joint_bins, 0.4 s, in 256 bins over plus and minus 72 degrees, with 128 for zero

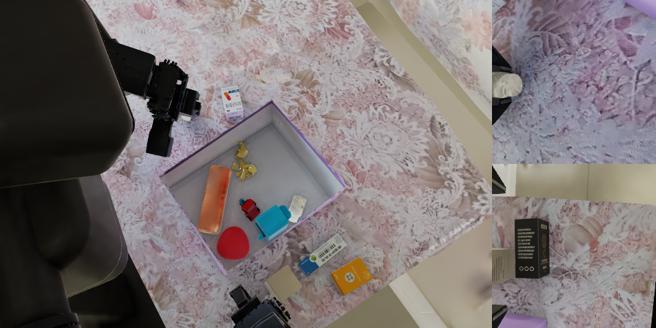R joints -39 -76 85 -134 66 -32 57, 199 -233 94, 10 5 -99, -24 97 2, 102. L joints -10 61 -76 -124 -70 39 -73, 229 269 21, 19 22 -96, -79 61 -1, 26. Camera 173 -221 955, 13 31 -94, 92 -39 0

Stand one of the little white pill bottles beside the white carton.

128 128 128 128 128 128 128 246 128 134 132 124 144 126 137 0
